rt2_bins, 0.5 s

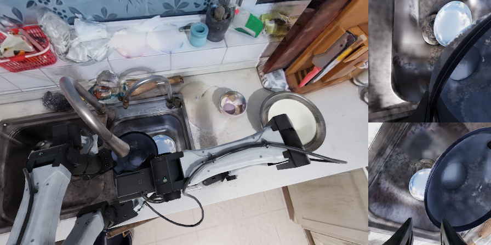R 80 26 315, 28 13 -95, 84 45 31, 31. L 156 155 259, -1 -36 -93, 4 -93 36, 5. Camera -1 -2 907, 31 -20 -93, -37 -93 7

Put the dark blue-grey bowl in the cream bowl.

0 128 129 128 128 128 127 173 128 128 127 128 129 128 255
